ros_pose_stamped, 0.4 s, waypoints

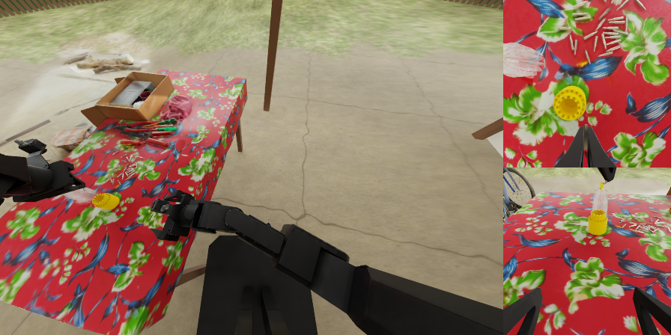R 309 294 92, 10 96 -27, 99 -11 0, 83. L 378 529 144, 28 14 -95, 45 -89 0, 3. Base. Camera 217 26 521, 51 1 -86, 1 -100 0
right_pose: {position: {x: 0.3086, y: 0.2942, z: 0.0924}, orientation: {x: -0.592, y: -0.534, z: -0.451, w: 0.402}}
right_gripper: {position: 0.0825}
left_pose: {position: {x: 0.3784, y: 0.5286, z: 0.1436}, orientation: {x: -0.960, y: -0.230, z: -0.155, w: 0.037}}
left_gripper: {position: 0.0030}
base: {forward: 0.0000, left: 0.0000, turn_left: 0.000}

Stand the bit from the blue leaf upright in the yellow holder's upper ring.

right_pose: {position: {x: 0.3084, y: 0.2945, z: 0.0923}, orientation: {x: -0.593, y: -0.531, z: -0.454, w: 0.399}}
right_gripper: {position: 0.0821}
left_pose: {position: {x: 0.3584, y: 0.5261, z: 0.1447}, orientation: {x: -0.924, y: -0.123, z: -0.360, w: 0.041}}
left_gripper: {position: 0.0000}
